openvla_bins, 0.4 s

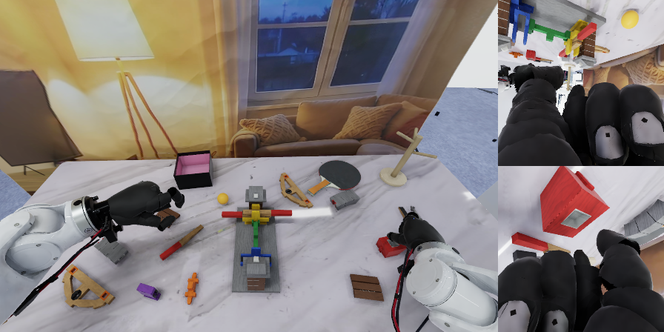R 402 182 584, -23 25 94, -93 22 -29, 23, tips -55 -114 189, -43 -145 199, -50 -116 104, -25 -109 113, -14 -106 107. L -170 107 501, 77 48 41, 35 -87 35, 19, tips -18 124 206, -7 139 204, -23 116 122, -2 109 119, 11 106 112. Camera 619, -2 -72 -69

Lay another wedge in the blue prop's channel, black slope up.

156 135 124 124 154 147 71 128 128 128 128 128 128 128 128 128 128 128 128 128 128 128 128 128 128 128 128 128 60 128 128 128 128 128 128 128 128 128 128 128 128 128 128 128
